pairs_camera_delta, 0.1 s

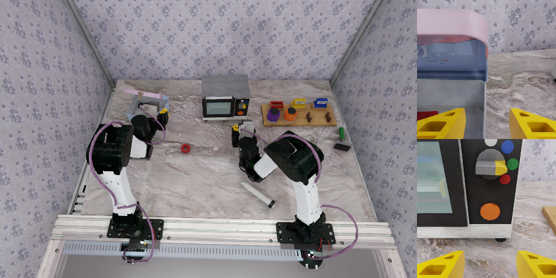R 144 -50 1005, -1 -77 64, 100 -2 -1, 39. L -211 -126 1031, 24 -74 63, 97 18 -16, 32. Camera 906, -2 -53 -85

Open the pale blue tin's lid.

R: grip=+1 | L: position x=-2 y=-6 z=-10 rotation rx=+2.5 ry=-0.3 rz=-0.9 grip=-1
